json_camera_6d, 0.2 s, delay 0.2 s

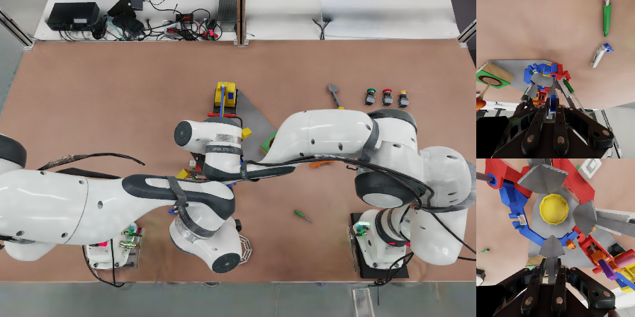R -14 -36 977, 38 10 92, -55 -78 31, 26. L -94 93 873, -18 -41 90, -96 26 -8, 13. Camera 1058, 0 -34 -94
{"right": {"position": [-0.014, -0.036, 0.977], "rotation": [-0.744, 0.622, 0.245, -0.548, -0.777, 0.309], "gripper": 0.026}, "left": {"position": [-0.094, 0.093, 0.873], "rotation": [0.199, 0.877, 0.438, -0.963, 0.259, -0.081], "gripper": 0.013}}

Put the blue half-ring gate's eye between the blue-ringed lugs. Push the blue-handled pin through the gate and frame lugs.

{"right": {"position": [-0.014, -0.036, 0.977], "rotation": [-0.743, 0.623, 0.246, -0.549, -0.776, 0.310], "gripper": 0.000}, "left": {"position": [-0.093, 0.098, 0.884], "rotation": [0.198, 0.877, 0.437, -0.963, 0.257, -0.080], "gripper": 0.000}}
